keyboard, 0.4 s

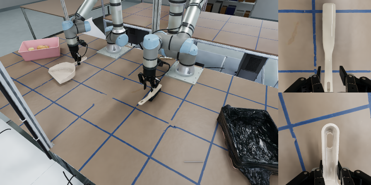R -501 695 1173, 0 100 -1, 70 -1 -72, 30. L 59 631 762, 0 100 0, 85 0 -52, 45. Camera 763, 0 65 76, 100 0 0

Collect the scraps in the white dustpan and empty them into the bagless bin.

R> r1 z20
